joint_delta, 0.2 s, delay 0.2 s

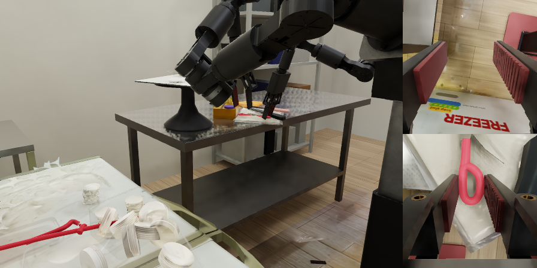R joints -49 77 94 -78 20 97 17, 650 -232 37, 30 3 -95, 8 -100 -1, 27. L joints 22 79 -63 -88 -60 112 5, 454 134 170, 4 -23 -97, -98 -17 0, 49. Camera -324 926 394, 75 -59 -29, -62 -79 -1

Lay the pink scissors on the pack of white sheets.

R501502497508497498500515 L500500500500500500500501
